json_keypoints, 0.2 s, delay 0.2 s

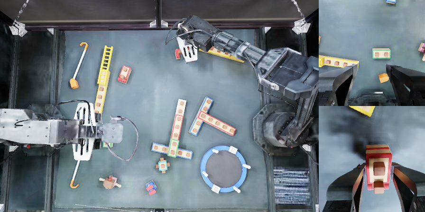R 311 -101 26, -2 -3 -100, -98 -17 3, 30. L -3 182 204, 0 -17 -99, -100 1 -1, 43. Camera 0 -7 853, 11 1 -99, 0 -100 -1
{"right": {"points": [313.5, -96.8, 145.5, 335.6, -96.5, 24.9, 285.9, -105.3, 26.3]}, "left": {"points": [-3.3, 201.7, 322.4, -34.6, 182.4, 203.9, 28.7, 181.5, 204.3]}}

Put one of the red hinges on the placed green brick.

{"right": {"points": [281.1, -76.3, 171.2, 289.5, -73.4, 51.1, 272.1, -83.2, 51.3]}, "left": {"points": [-3.5, 202.0, 322.4, -35.3, 182.5, 203.9, 29.0, 181.6, 204.2]}}
